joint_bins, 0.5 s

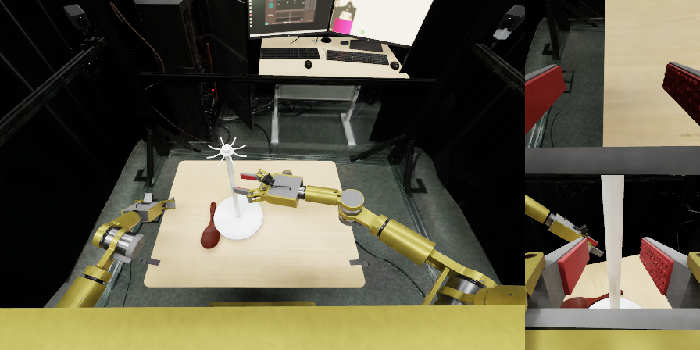R joints -77 88 -136 71 -85 28 -89, 505 71 267, 32 92 -21, 94 -33 -1, 51. L joints -78 -92 106 -100 20 44 -22, 558 409 82, 73 0 -68, -1 -100 0, 83. Torso joints 241. Base. Camera 62 1 880, 61 0 -79, -1 -100 0

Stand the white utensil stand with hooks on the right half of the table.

131 134 127 121 127 126 127 163 128 128 128 128 128 128 128 255 128 128 128 128
